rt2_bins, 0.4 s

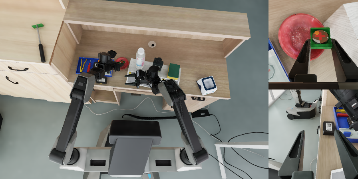R 426 27 137, -3 100 -3, 100 3 0, 45. L 578 72 72, 55 -60 -58, -52 -79 32, 30. Camera 54 -10 1018, 33 -1 -94, 0 -100 1

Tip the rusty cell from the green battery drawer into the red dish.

0 128 128 128 128 128 128 145 135 126 122 124 140 143 255
